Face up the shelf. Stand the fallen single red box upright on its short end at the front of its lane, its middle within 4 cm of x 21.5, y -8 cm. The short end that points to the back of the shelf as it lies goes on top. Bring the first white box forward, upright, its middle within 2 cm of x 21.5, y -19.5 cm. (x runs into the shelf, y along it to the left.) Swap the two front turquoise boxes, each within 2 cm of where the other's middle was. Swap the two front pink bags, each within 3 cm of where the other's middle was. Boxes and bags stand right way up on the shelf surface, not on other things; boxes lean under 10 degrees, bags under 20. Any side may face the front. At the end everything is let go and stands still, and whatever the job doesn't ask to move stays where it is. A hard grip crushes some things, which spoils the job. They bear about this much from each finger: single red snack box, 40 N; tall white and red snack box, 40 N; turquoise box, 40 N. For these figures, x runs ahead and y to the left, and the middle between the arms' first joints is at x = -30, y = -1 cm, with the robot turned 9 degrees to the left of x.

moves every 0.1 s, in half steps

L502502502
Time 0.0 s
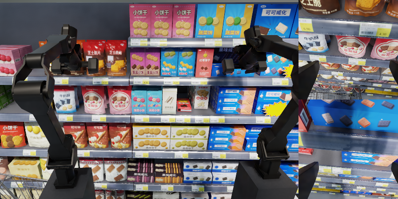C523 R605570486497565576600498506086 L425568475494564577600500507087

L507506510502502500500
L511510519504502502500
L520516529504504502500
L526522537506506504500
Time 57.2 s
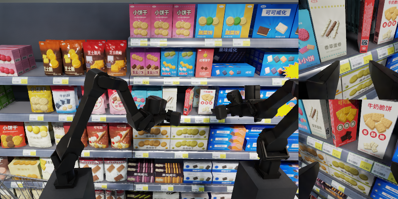C523 R585611475453534582587502549086 L526616478548520585587501451036

hold
hold
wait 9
L494502506
L473504525
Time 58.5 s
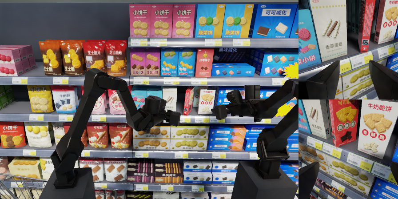C523 R585610475453534582587502549086 L526616478548520586587501451036

L444508545498498502500
L415512563
L390516572498496500500
L370518571
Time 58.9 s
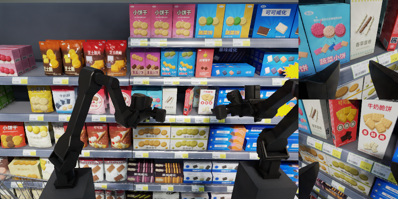C523 R585610475453534582587502549086 L507619491546521586588499453036

L351516566498496500500
L345514552498496500500
L342510536
L345510520502496500500
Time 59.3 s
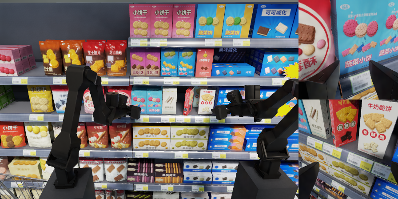C523 R585610475453534582587502549086 L479621500543522587590498456036

L360508503
L377508492502496500500
L397504487
L425502488
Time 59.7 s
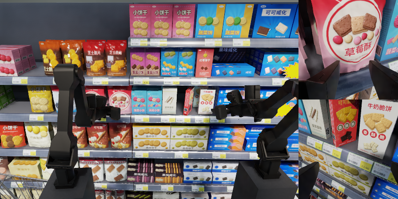C523 R585611475453534582587502549086 L452622500541520589591497459036

L455500490
L486500495
hold
hold
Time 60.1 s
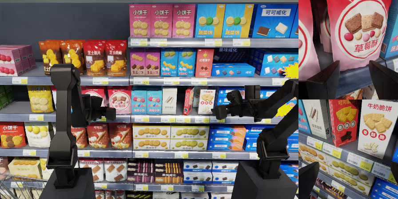C523 R585611475453534582587502549086 L449622499542520589591497458036

hold
hold
L505498512502500500540
L509500522500502500540
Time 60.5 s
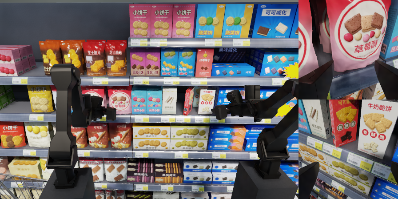C523 R585611475453534582587502549086 L449622500542520588590497457061

L513500527500502500536
L513502527500502500515
L513502527500502500505
L513500527
